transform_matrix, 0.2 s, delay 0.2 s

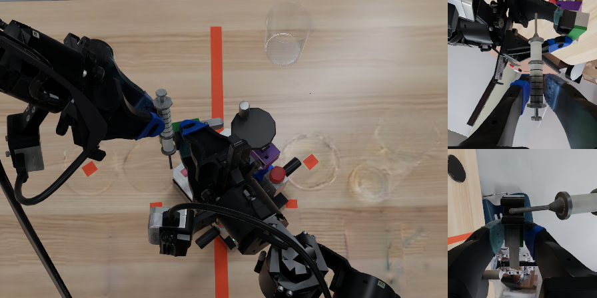R 327 33 262, 83 53 -18, 29 -12 95, 18. L 309 55 344, -13 -69 -71, 86 28 -43, 12. Camera 129 -4 816, 30 -1 -95, -4 -100 0
right matrix: -0.482 0.288 0.828 0.327 0.839 -0.122 0.530 0.033 0.253 0.950 -0.182 0.262; gripper: 0.018
left matrix: -0.495 0.860 -0.127 0.309 0.664 0.280 -0.694 0.055 -0.561 -0.428 -0.709 0.344; gripper: 0.012

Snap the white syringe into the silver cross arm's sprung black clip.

right matrix: -0.482 0.287 0.828 0.327 0.838 -0.122 0.531 0.033 0.253 0.950 -0.182 0.262; gripper: 0.000
left matrix: -0.453 0.885 -0.111 0.296 0.721 0.291 -0.629 0.050 -0.524 -0.365 -0.770 0.324; gripper: 0.000
